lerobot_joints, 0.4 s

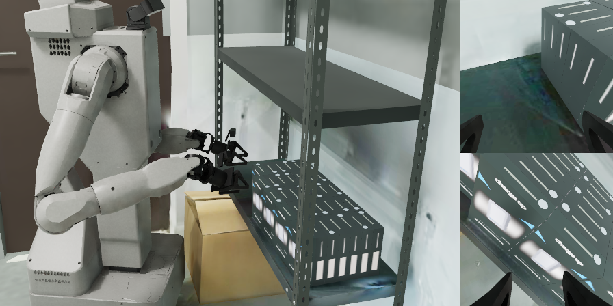R joints 14 -37 16 127 13 -32 27, 461 -123 189, 69 49 -53, 72 -50 49, 43. L joints -32 4 4 -126 4 25 0, 439 265 150, 93 3 -36, 2 -100 -3, 89. Camera 599 -1686 889, -11 93 -34, 99 11 0
{"right_j1.pos": 13.9, "right_j2.pos": -37.3, "right_j3.pos": 16.2, "right_j4.pos": 127.5, "right_j5.pos": 13.4, "right_j6.pos": -32.1, "right_j7.pos": 27.4, "right_grip.pos": 48, "left_j1.pos": -31.7, "left_j2.pos": 4.5, "left_j3.pos": 3.9, "left_j4.pos": -125.9, "left_j5.pos": 3.6, "left_j6.pos": 25.1, "left_j7.pos": 0.2, "left_grip.pos": 99}

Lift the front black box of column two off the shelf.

{"right_j1.pos": -0.7, "right_j2.pos": -42.9, "right_j3.pos": 27.0, "right_j4.pos": 124.8, "right_j5.pos": 19.7, "right_j6.pos": -31.3, "right_j7.pos": 39.6, "right_grip.pos": 49, "left_j1.pos": -31.7, "left_j2.pos": 4.5, "left_j3.pos": 3.9, "left_j4.pos": -125.9, "left_j5.pos": 3.6, "left_j6.pos": 25.1, "left_j7.pos": 0.2, "left_grip.pos": 99}
